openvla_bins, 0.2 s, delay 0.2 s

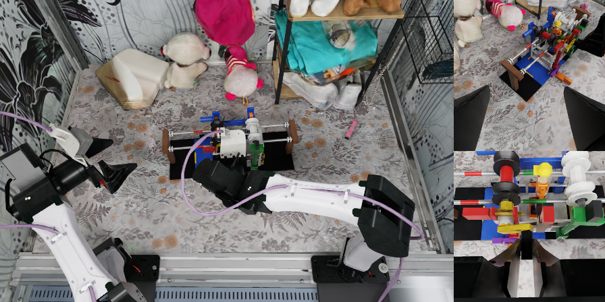R 10 24 897, -5 -57 82, 100 -8 1, 14. L -250 6 773, 69 -55 46, 72 59 -37, 89. Camera 963, -3 -49 -87

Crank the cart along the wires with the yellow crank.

128 128 128 128 128 128 21 128 128 128 128 128 128 255
